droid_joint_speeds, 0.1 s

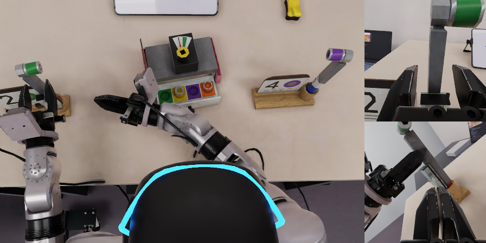R joints -48 4 35 30 54 15 29, 296 182 105, 28 95 11, 78 -16 -60, 0. L joints 7 36 21 -21 -39 8 3, 312 301 144, 99 16 4, 16 -99 1, 38. Camera 62 15 671, 30 -1 -95, -4 -100 0

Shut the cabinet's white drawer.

[0.77, -0.34, -0.03, -0.64, -0.21, -1.01, 0.62, 1.00, 0.80, -0.27, 0.18, -0.51, 0.00, -0.31, -0.13, 0.54]
